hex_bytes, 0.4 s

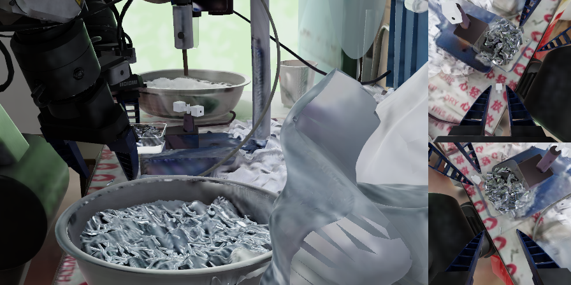R -155 308 853, 19 89 41, 91 0 -42, 71. L -154 306 1009, 27 86 -42, -84 0 -54, 31. Camera 324, -1 29 96, 100 2 0

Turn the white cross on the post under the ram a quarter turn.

85181C6F77728FD8614CB82E80678B802809808AFE
